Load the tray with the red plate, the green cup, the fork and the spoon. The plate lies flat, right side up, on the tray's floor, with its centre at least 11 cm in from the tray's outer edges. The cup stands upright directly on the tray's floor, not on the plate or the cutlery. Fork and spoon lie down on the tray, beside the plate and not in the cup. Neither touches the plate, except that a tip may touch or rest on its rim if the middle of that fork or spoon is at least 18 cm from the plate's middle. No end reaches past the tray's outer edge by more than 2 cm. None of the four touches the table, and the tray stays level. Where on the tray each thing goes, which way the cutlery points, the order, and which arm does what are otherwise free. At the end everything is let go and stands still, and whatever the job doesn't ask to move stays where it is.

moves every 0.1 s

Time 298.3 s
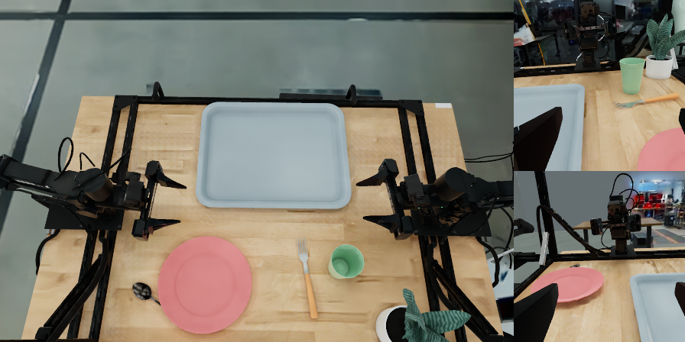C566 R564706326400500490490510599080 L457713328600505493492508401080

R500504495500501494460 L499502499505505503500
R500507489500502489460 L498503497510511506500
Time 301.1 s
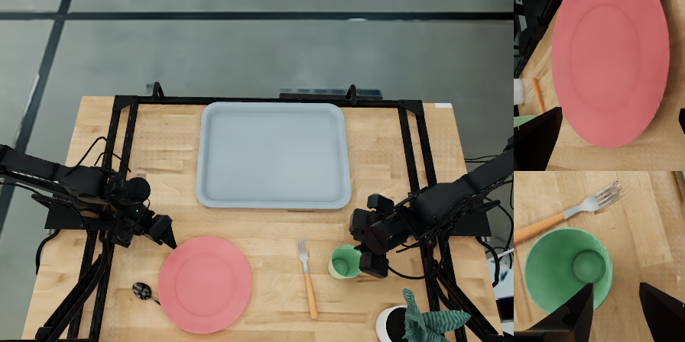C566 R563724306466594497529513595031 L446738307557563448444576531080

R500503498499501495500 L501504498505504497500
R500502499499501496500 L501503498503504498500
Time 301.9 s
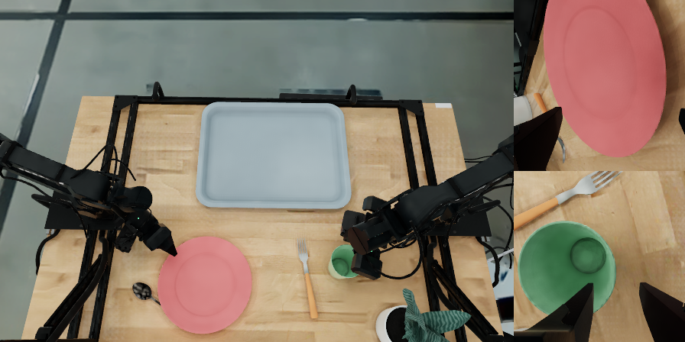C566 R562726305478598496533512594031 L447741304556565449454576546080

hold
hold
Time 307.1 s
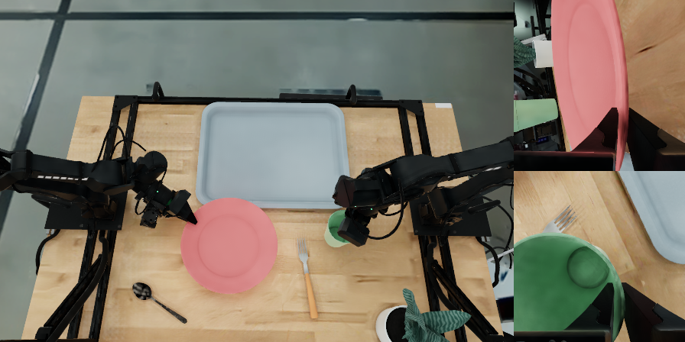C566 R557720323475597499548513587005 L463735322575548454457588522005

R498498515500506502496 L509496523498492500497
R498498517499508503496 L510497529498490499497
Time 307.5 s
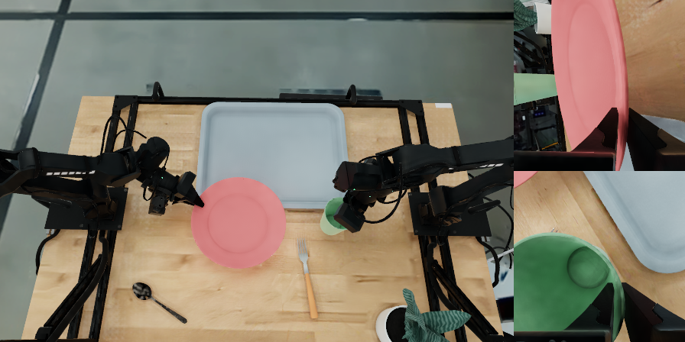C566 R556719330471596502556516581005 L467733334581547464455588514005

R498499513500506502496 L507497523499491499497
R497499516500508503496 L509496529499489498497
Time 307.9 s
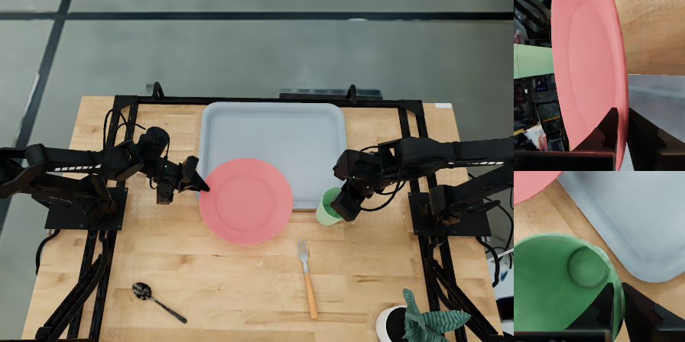C566 R555719336467594505564518575005 L470732345587544476456590506005

R497501521500512503496 L511497535501483498497
R498501515500509502496 L508497526501487499497
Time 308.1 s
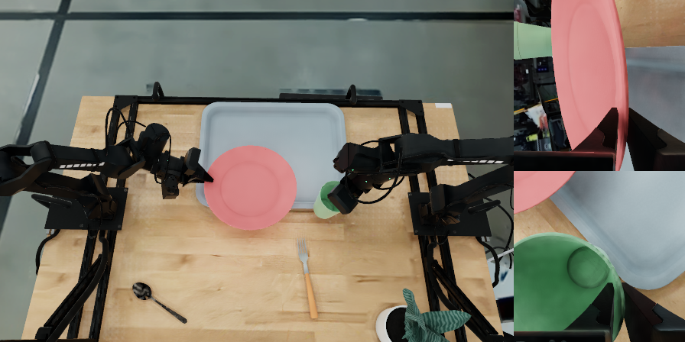C566 R554719340466594507569520569005 L472731351589543487457590502005

R499503515500510501496 L510499523501487500497
R498503518500513501496 L514500526502484500497
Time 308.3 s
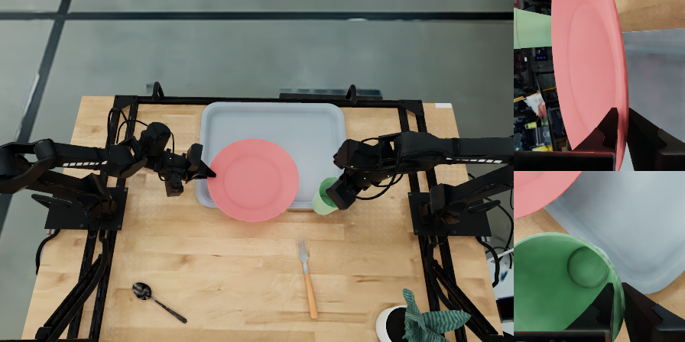C566 R554719343466594510574520565005 L474731355590543494457590499005

R497506520500516500496 L518502527503480502497
R498508519500515499496 L519503524502480504497
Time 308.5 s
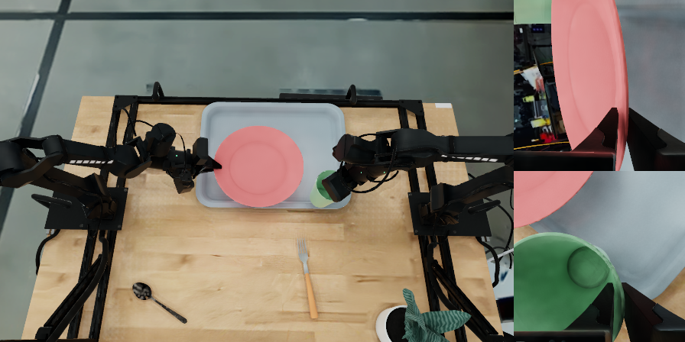C566 R553721347467594513581520556005 L478732361589545508456589495005

R499510517499515497496 L521505519501481506497
R498510517498515497496 L521506518500481507497
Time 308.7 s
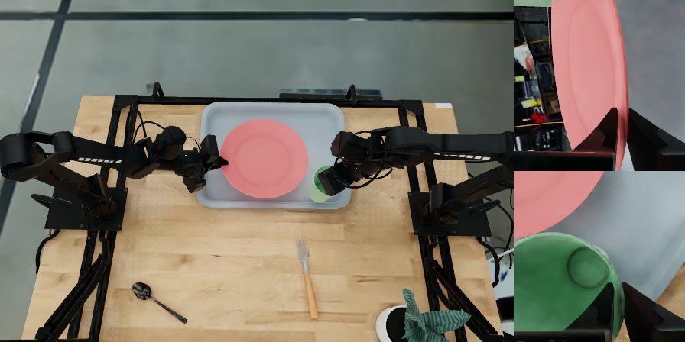C566 R553723350471594516586519547005 L482733365585549519452587490005

R498512515498514496496 L521507514499482508497
R499513513498513495496 L519507512498483508497
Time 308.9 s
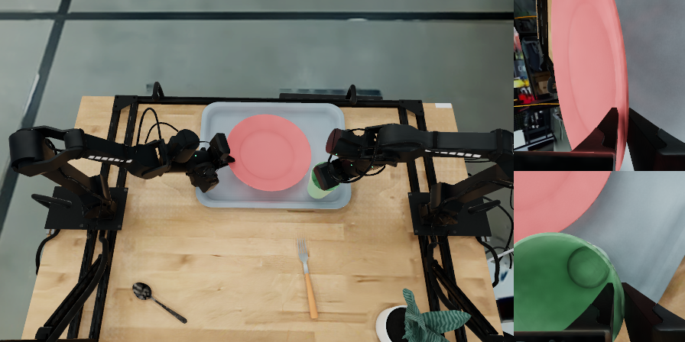C566 R553725353475595517591517538005 L487735367579554529449584483005

R499509508498509497496 L512506508498489506497
R499508506498507498496 L511505506498491504497
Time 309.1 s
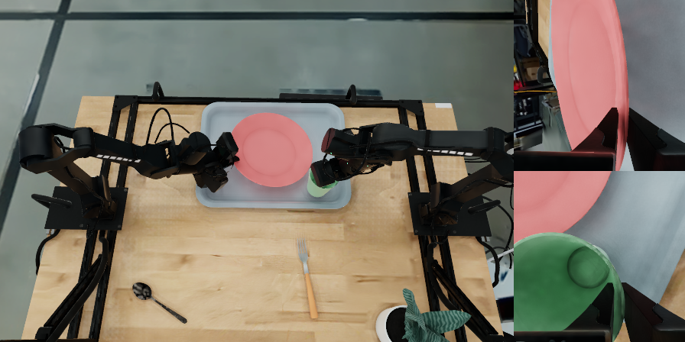C566 R552727355478596517593515533005 L489736369575557534447582478005

R499510506498507497496 L511506505498490504497
R499510506498506497496 L510505504498490504497
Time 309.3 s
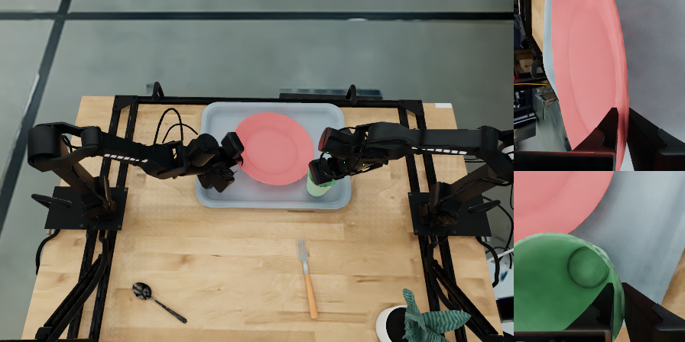C566 R552729356481597517595514528005 L491737370571560538446580474005

R499508505499505498496 L507504505498492504497
R500506503499504499496 L505504504498493503497
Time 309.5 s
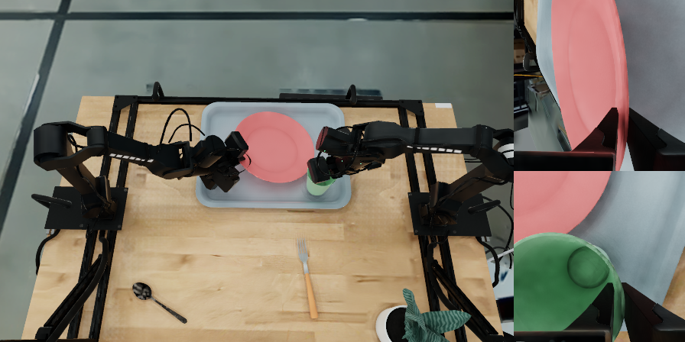C566 R552730357483597517596513525005 L493738370567562540446578470005

R499505501 L505503503498493502497
R500504500500501499496 L503504502499493502497
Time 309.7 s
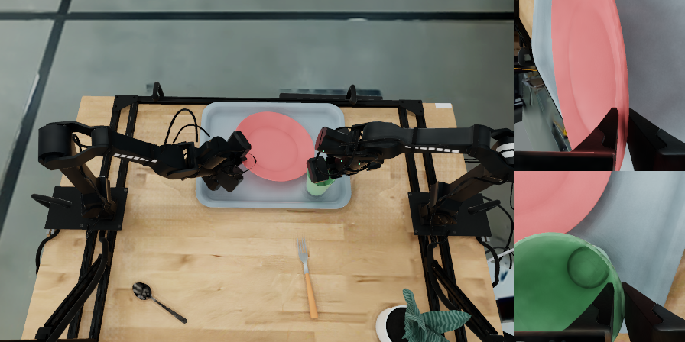C566 R552731357483597517596512524005 L494739371564564543446577466005

R500504501500501499496 L503504502499494502497
R500504501500502499496 L503504502499494502497
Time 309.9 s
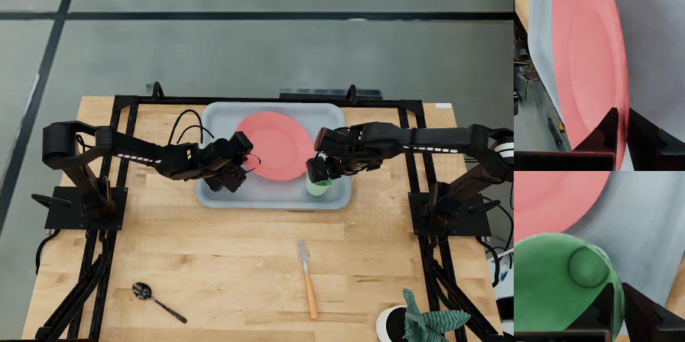C566 R552732357484597517597512523005 L494740371562565545446576464005

R499504501 L503503502498494501497
R500503501 L502503501499496501497
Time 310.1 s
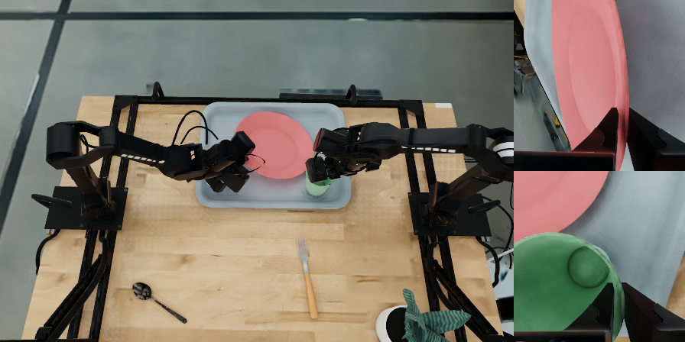C566 R552733357485597517597511522005 L495740371560566546447575461005

hold
hold
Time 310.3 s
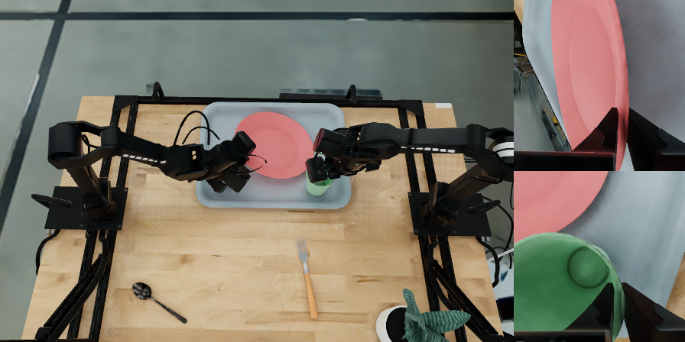C566 R552733357485597517597511521005 L495740371559566547447575460005

hold
hold
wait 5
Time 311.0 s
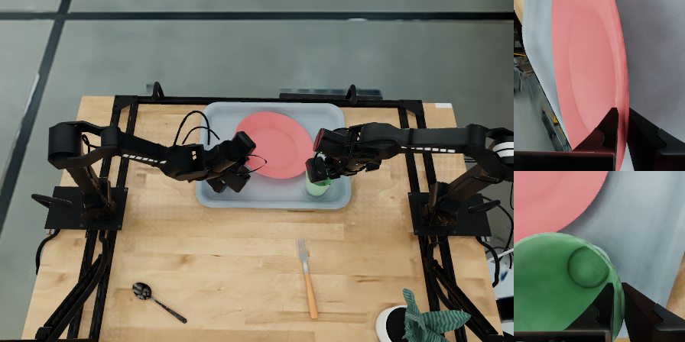C566 R552733357485597517597511521005 L495740372559566547447575460005

R499500500500501500526 L501503500500500500540
R499499500499501500526 L502505501500500500540
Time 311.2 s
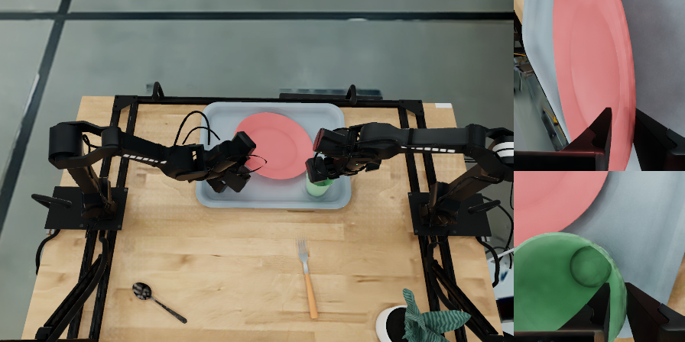C566 R552733358485597517597511521018 L496741372559566547447575460022

R500496499499500500520 L502506501500500500540
R501493499 L502508501500500500540
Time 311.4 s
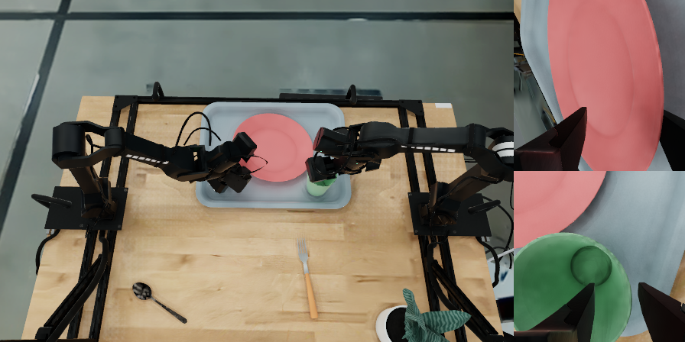C566 R552732357485597516597511521029 L496742372559566547448575460052

R501489500 L502507501500500500534
R500486500 L502508500500500500521
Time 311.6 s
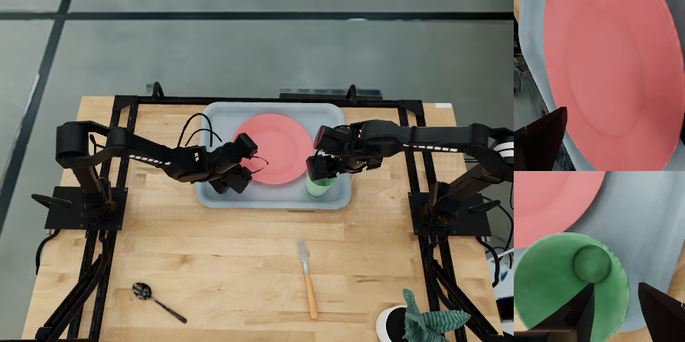C566 R552730357485597516597511521029 L496744372559566547448575461076

R499485495 L502508500500500500507
R499484490499501499500 L503507500
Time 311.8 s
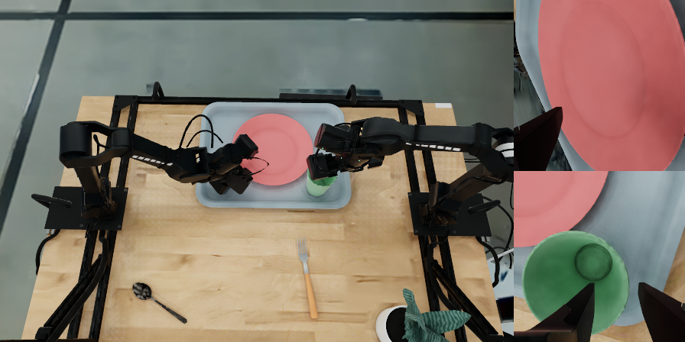C566 R552727356485598516597511522029 L497745372559566547448575461080

R498486479498502498500 L502508501
R497489471497502498500 L502508501
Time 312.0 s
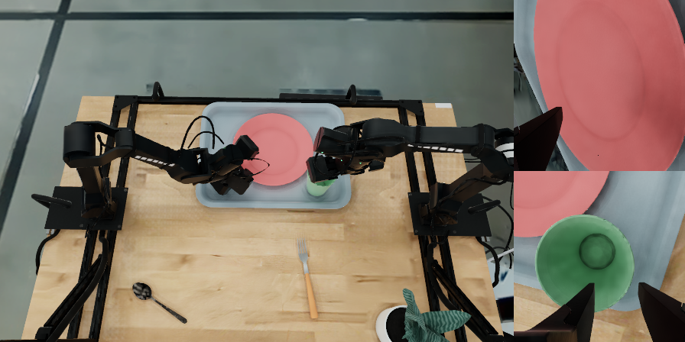C566 R551724354486598516597510520029 L497746372559566547448575461080

R496493467498502498500 L495498495
R496494467498501498500 L487489490
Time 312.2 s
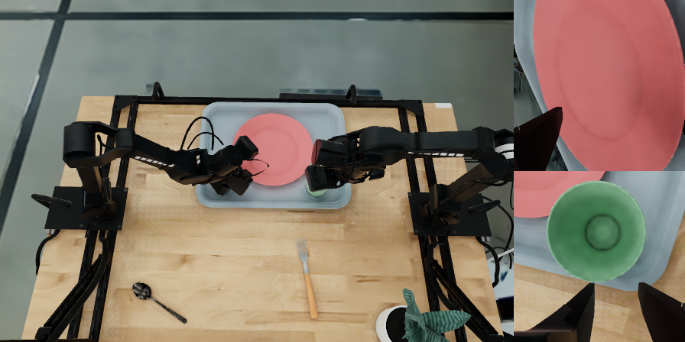C566 R550723345488598514598509519029 L496746371559565547447576461080

R496496470 L482486481496499502500
R496497473499501499500 L479488475493498504500
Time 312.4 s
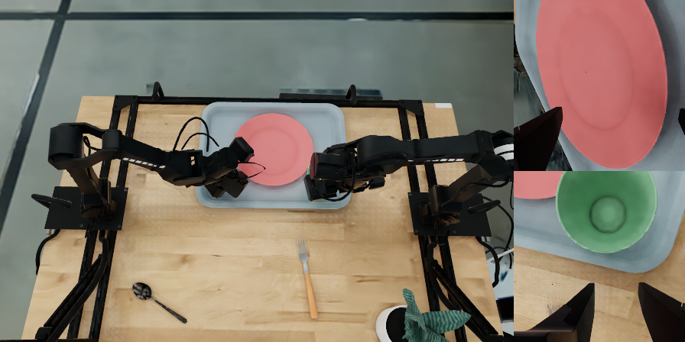C566 R550722341489598513598508519029 L494743369559566547447575460080

R497498477 L480491474493498505500
R497499478499501499500 L480495473494499504500
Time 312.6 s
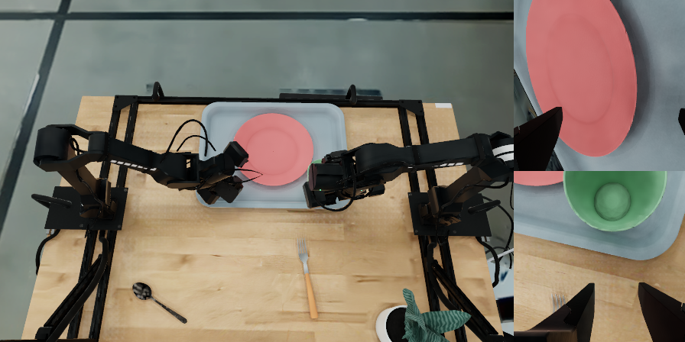C566 R549722335489599513598508518029 L489741362555572543445570454080

R496500479 L480498470493499504500
R496500479499501499500 L479500468493499504500
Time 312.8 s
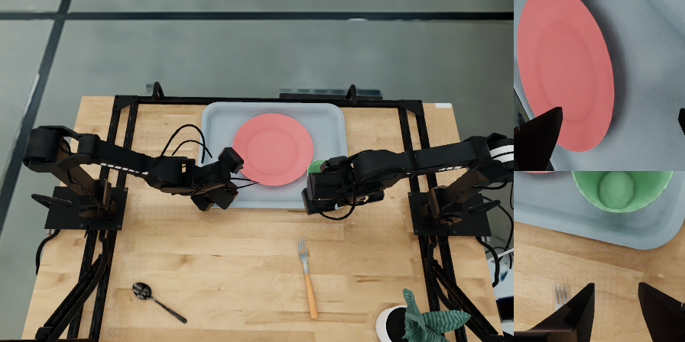C566 R548722332490599513598508518029 L486740357553574541444567452080

R498500486 L488500480496499503500
R497501486 L488501480496499503500
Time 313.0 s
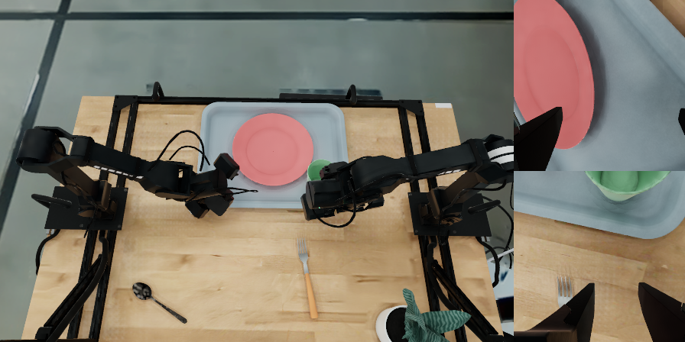C566 R547722328490599512598507518029 L482741352551577538442563449080

R496503482499501499500 L485500474494499503500
R495503478 L480501467493499503500
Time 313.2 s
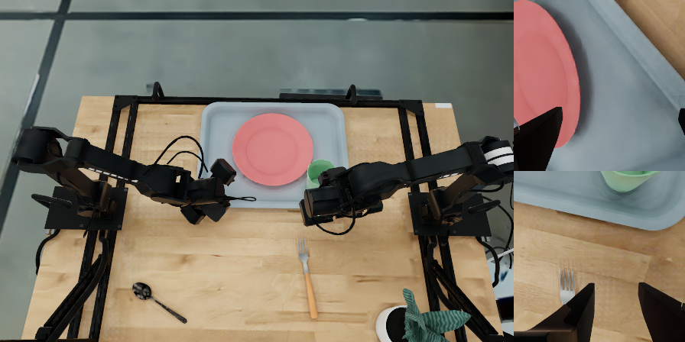C566 R547722324491599512598507517029 L479740346549580535441560446080

R497501486 L487501480496499502500
R497502486 L488502480496499502500
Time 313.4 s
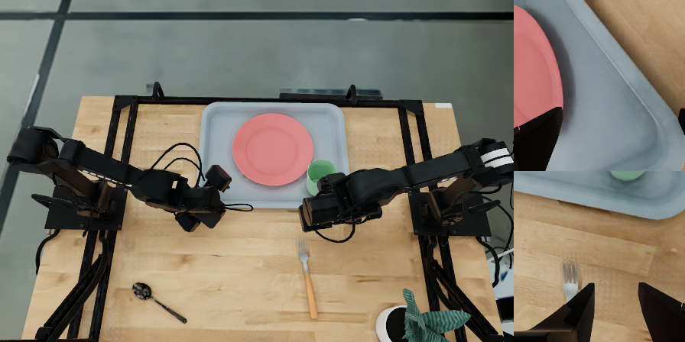C566 R546723321491599512598507517029 L477741342547581533441558444080

R496504483499501500500 L485502474495499503500
R495505478 L481503467494499504500
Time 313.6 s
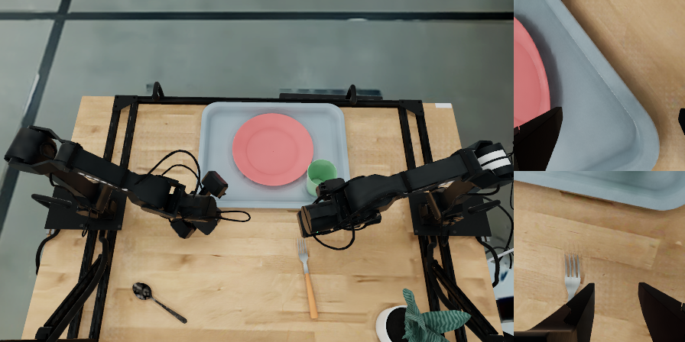C566 R545724318491599511598507517029 L473741336545584531440554441080

R496503486 L488501480496499502500
R496505487499500499500 L489501479496499502500
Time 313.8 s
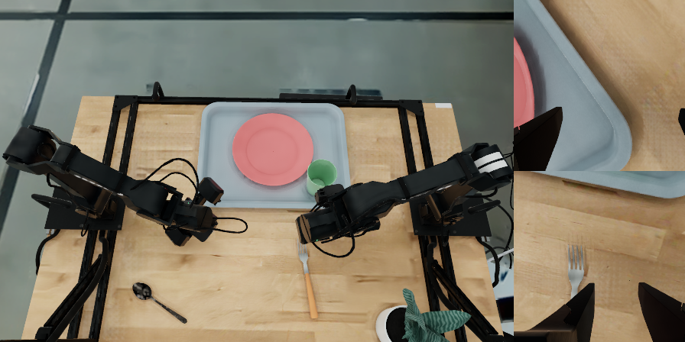C566 R544724315491599511598507517029 L471741332544585529440552439080

R495507484 L485503473495499503500
R494508480499501499500 L482503467494499503500
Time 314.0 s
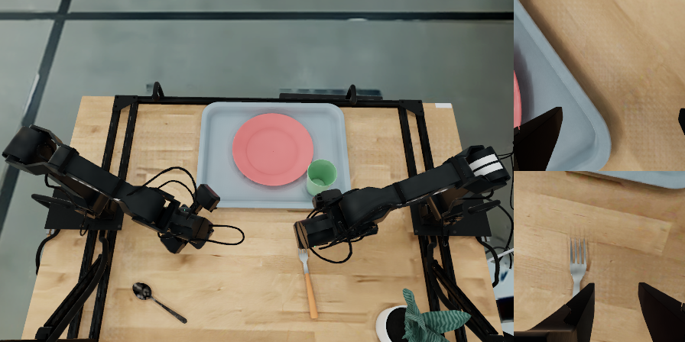C566 R543726311492599510598506517029 L468742326542587526439548437080

R496505487 L488503480495499502500
R496506488499501500500 L489502479495499502500
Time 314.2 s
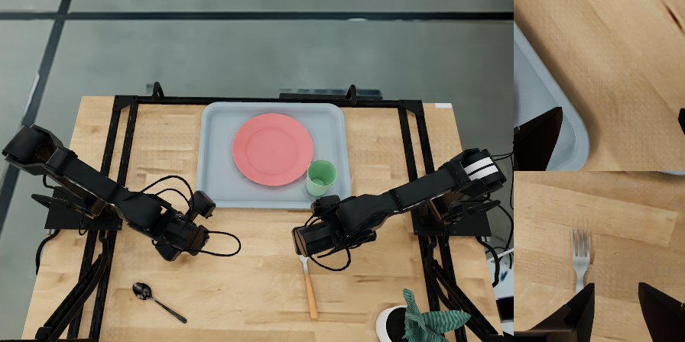C566 R542727309493599510599506516029 L466742322541588523439546435080

R495509485 L486503473494498503500
R493512481498501500500 L482504466494499503500
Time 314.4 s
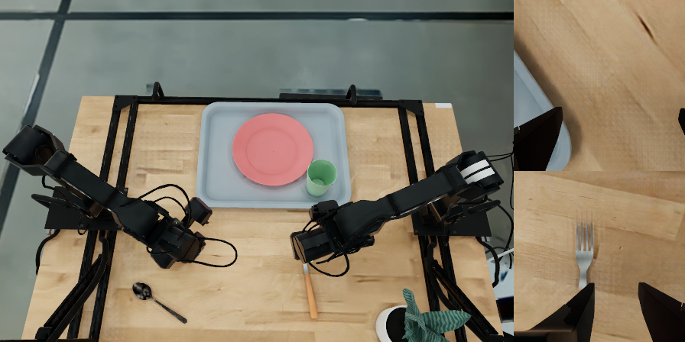C566 R541729306492599509599506516029 L462743316539590520439542433080

R496507488 L488503479496499502500
R496508489498501499500 L489502479495498502500
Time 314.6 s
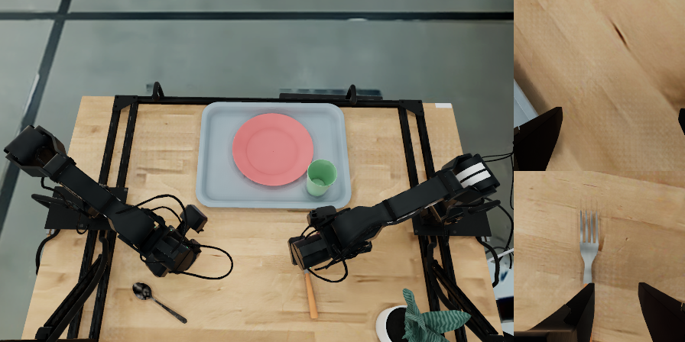C566 R540731303492599508599506515029 L460744312538591518439539431080

R494511487 L486504473493497504500
R493514484498501499500 L482505466492497505500
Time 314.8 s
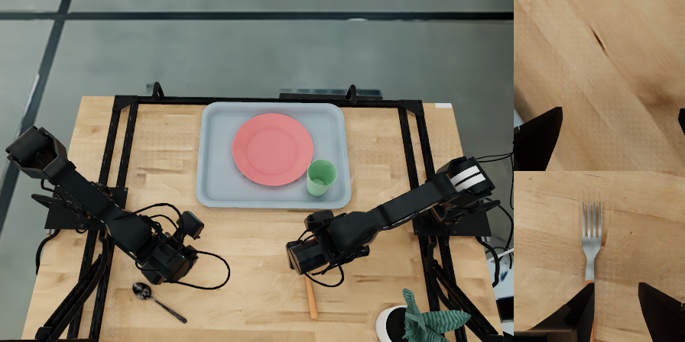C566 R539733301493599507599506515029 L457744306535593514439534428080

R495508490 L488503480495498503500
R495510489498501499500 L489503480494497504500
